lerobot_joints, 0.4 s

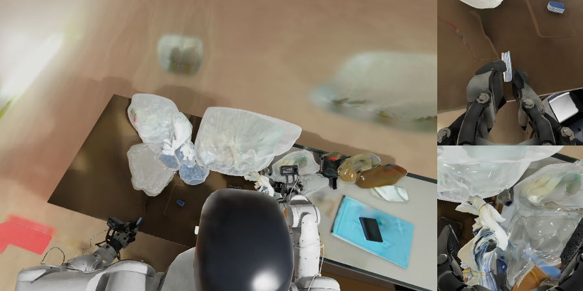R joints -89 -75 91 -126 -75 1 63, 462 -250 227, 82 11 -57, 13 -99 1, 120. L joints 95 -14 -26 -83 27 -11 51, 246 414 48, 80 -43 -42, -39 -90 17, 8. Camera 33 29 1273, 48 2 -88, 6 -100 2
{"right_j1.pos": -88.9, "right_j2.pos": -74.7, "right_j3.pos": 91.3, "right_j4.pos": -126.2, "right_j5.pos": -74.7, "right_j6.pos": 0.8, "right_j7.pos": 62.9, "right_grip.pos": 100, "left_j1.pos": 94.7, "left_j2.pos": -14.4, "left_j3.pos": -26.1, "left_j4.pos": -82.8, "left_j5.pos": 27.1, "left_j6.pos": -10.6, "left_j7.pos": 51.4, "left_grip.pos": 6}

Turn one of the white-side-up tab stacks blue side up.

{"right_j1.pos": -88.9, "right_j2.pos": -74.7, "right_j3.pos": 91.3, "right_j4.pos": -126.2, "right_j5.pos": -74.7, "right_j6.pos": 0.8, "right_j7.pos": 62.9, "right_grip.pos": 100, "left_j1.pos": 93.0, "left_j2.pos": -17.0, "left_j3.pos": -26.8, "left_j4.pos": -79.3, "left_j5.pos": -7.6, "left_j6.pos": -42.5, "left_j7.pos": 32.6, "left_grip.pos": 0}
